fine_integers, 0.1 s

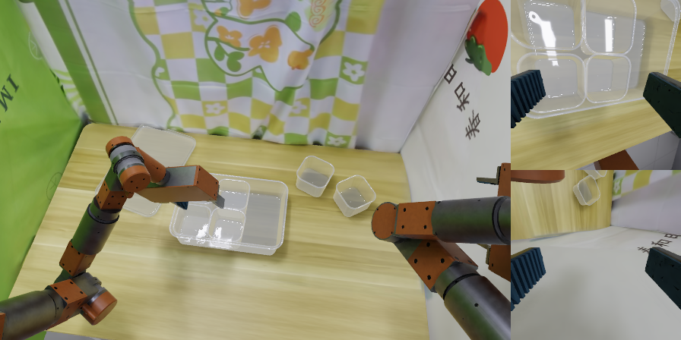R 383 -363 378, 56 0 -83, 83 0 56, 88. L 459 149 139, 15 -35 -93, -3 -94 35, 88. Camera 67 -24 953, 52 6 -85, 12 -99 0
38280,-36258,37775,18801,18823,5792,8800,45901,14871,13864,27762,-67,2197,8800

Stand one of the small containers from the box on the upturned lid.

38280,-36258,37775,18803,18829,5801,8800,45021,9226,12146,29182,-854,744,8800
